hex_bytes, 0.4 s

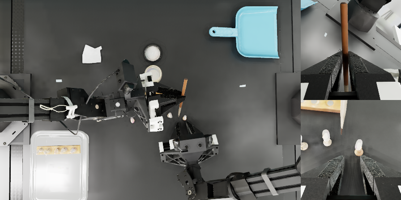R 83 761 -49, -10 67 73, 99 -1 14, 22. L 67 664 30, 98 10 16, 19 -58 -80, 4. Camera 778, -1 100 3, 100 1 0

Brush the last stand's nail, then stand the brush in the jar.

85A8678637917F2855A127E6834894800800800FFF
